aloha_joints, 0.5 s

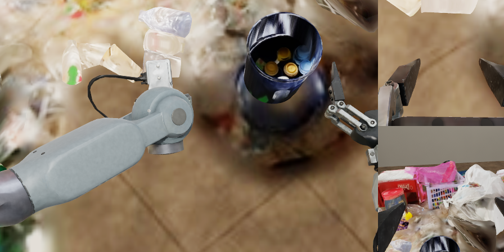R joints -107 69 25 143 13 -9 16, 397 -199 505, 99 5 -9, 5 -100 0, 101. L joints 23 -62 49 -81 -103 17 -58, 492 97 91, 40 3 -92, 6 -100 0, 68. Camera 109 60 1192, 29 -1 -96, -5 -100 0
[0.410, -1.075, 0.862, -1.412, -1.791, 0.296, -1.012, 0.67, -1.869, 1.209, 0.442, 2.490, 0.227, -0.157, 0.277, 1.00]

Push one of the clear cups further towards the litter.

[0.571, -0.963, 0.859, -1.805, -1.689, 0.175, -1.236, 1.00, -1.869, 1.209, 0.442, 2.490, 0.227, -0.157, 0.277, 1.00]
